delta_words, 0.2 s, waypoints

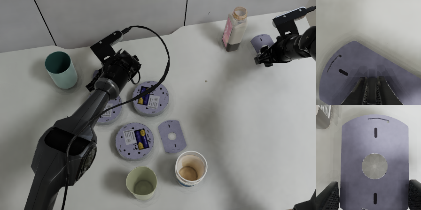R 325 881 538, -16 89 42, 93 0 37, 61. L -146 926 489, -30 89 34, 79 4 61, 8. Camera 941, 0 92 39, 100 0 0

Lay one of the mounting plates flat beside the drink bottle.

R right 4 down 17 away 30 tipnear 1 ccw 2 tipleft 1 close 11 L down 4 near 1 tipnear 1 open 9
